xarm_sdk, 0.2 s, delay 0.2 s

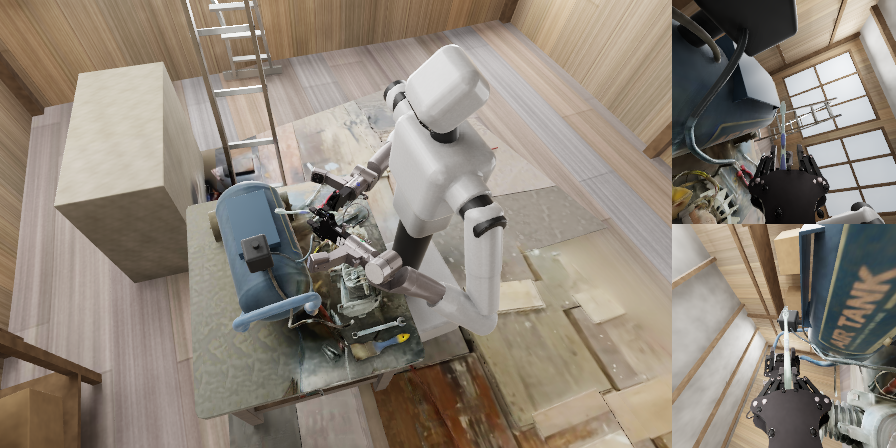R 324 -26 298, 74 58 34, 28 20 -94, 13. L 368 -4 325, 44 -89 -9, -28 -23 93, 38. Camera 515 597 1221, -19 -52 -84, -94 34 0
right.set_servo_cartesian([323.7, -25.8, 297.9, -69.9, -0.9, -52.5])
right.set_gripper_position(158)
left.set_servo_cartesian([367.8, -3.9, 325.0, 95.5, -20.5, 24.4])
left.set_gripper_position(455)

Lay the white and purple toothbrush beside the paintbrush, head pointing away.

right.set_servo_cartesian([335.6, -1.8, 318.7, -68.8, 1.7, -54.4])
right.set_gripper_position(0)
left.set_servo_cartesian([368.8, -4.2, 327.8, 95.2, -20.5, 24.5])
left.set_gripper_position(0)
